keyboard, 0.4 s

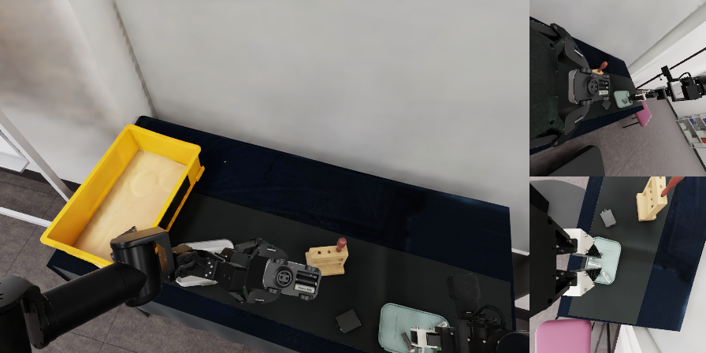R 396 997 166, 6 97 23, 100 -4 -6, 29. L 46 865 272, 85 53 4, -23 43 -87, 76. Camera 1058, 0 84 53, 100 0 0

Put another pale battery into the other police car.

R> d1 f7 s17 k4 e6 j3 L> x40
